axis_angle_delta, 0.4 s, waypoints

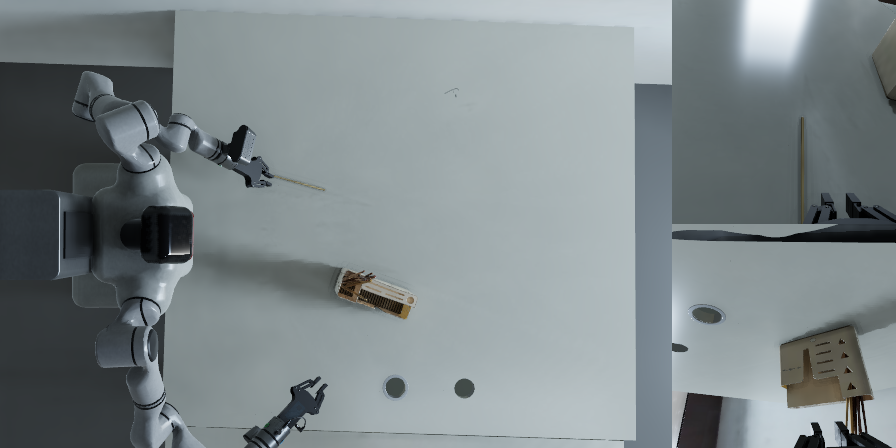R 386 -378 237, 66 60 -45, -67 75 1, 17. L 247 152 64, 62 -32 -72, -21 -95 24, 17. Camera 363 2 1999, 4 1 -100, 100 0 4

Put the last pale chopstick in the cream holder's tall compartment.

right position: 0.0 0.0 0.0; gripper: 1.8
left position: -1.8 2.4 -2.1; rotation: 0.96 -0.06 -0.27 14.7; gripper: 1.8
